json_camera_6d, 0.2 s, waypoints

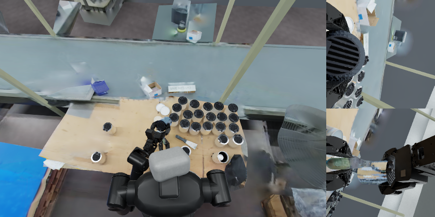R 4 239 1219, -8 -97 22, 91 -16 -37, 24. L 5 98 1179, 39 -68 61, 91 19 -37, 81. Camera 1345, -2 -43 -90
{"right": {"position": [0.004, 0.239, 1.219], "rotation": [-0.398, -0.171, -0.902, 0.914, -0.158, -0.373], "gripper": 0.024}, "left": {"position": [0.005, 0.098, 1.179], "rotation": [-0.137, -0.704, -0.697, 0.910, 0.189, -0.370], "gripper": 0.081}}

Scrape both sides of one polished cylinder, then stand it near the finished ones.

{"right": {"position": [0.020, 0.230, 1.246], "rotation": [-0.407, -0.155, -0.900, 0.911, -0.146, -0.386], "gripper": 0.000}, "left": {"position": [0.005, 0.098, 1.179], "rotation": [-0.138, -0.704, -0.697, 0.911, 0.187, -0.369], "gripper": 0.040}}
